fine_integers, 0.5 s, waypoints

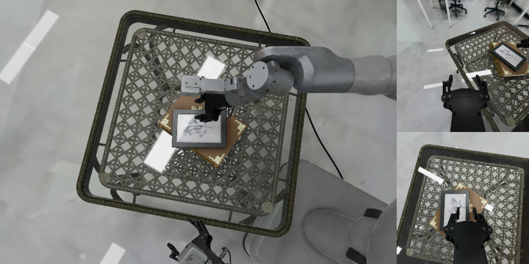R 595 -68 116, 49 30 -82, 50 -87 -2, 39. L 464 237 142, 80 -12 -59, -15 -99 0, 69. Camera 481 136 937, 10 -17 -98, -86 -51 0
59473,-6838,11631,-27489,-7271,-8577,3936,46389,23662,14206,27331,-2050,13911,6940

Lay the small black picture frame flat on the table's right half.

59883,-7540,6577,-27609,-7327,-8650,3952,46389,23662,14206,27331,-2050,13910,6940
